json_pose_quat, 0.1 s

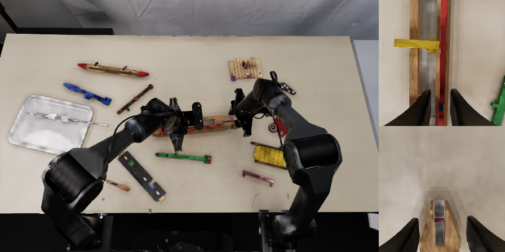R 355 -171 48, -3 26 -97, -99 -12 0, 45. L 311 9 88, 19 -23 -95, -98 -11 -16, 16. Camera 7 2 933, 34 -2 -94, 0 -100 2
{"right": {"position": [0.355, -0.171, 0.048], "rotation": [0.085, -0.742, 0.657, 0.099], "gripper": 0.045}, "left": {"position": [0.311, 0.009, 0.088], "rotation": [0.024, 0.731, -0.666, 0.149], "gripper": 0.016}}

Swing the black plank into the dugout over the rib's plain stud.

{"right": {"position": [0.338, -0.165, 0.075], "rotation": [0.092, -0.805, 0.582, 0.074], "gripper": 0.046}, "left": {"position": [0.308, 0.011, 0.108], "rotation": [0.024, 0.729, -0.667, 0.153], "gripper": 0.017}}
